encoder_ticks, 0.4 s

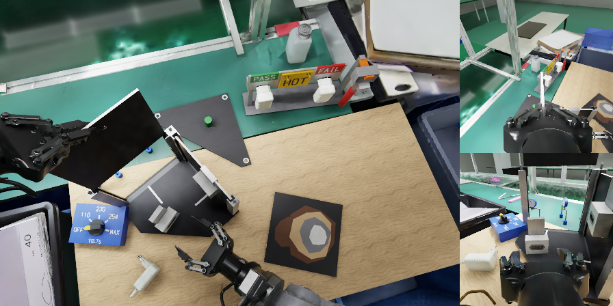R joints -18 60 -44 119 54 -34 11, 361 222 65, 31 85 -42, 94 -34 0, 73. L joints 51 56 -6 -103 -116 13 47, 476 342 363, 63 -45 -63, -57 -82 1, 5. Camera 363 114 768, 28 7 -96, 23 -97 0
1843,2732,1547,3396,2657,1661,2179,73,2623,2680,1978,876,725,2199,2581,5

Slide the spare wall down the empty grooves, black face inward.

1843,2732,1547,3396,2657,1661,2179,74,2626,2675,1983,868,729,2190,2573,2
